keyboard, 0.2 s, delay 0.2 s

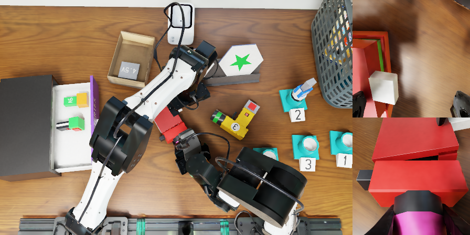R 29 886 229, -44 48 76, 86 -1 51, 37. L 44 838 330, 2 100 -5, 87 1 49, 77. Camera 900, 2 94 33, 100 -2 0

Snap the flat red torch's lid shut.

R> x37
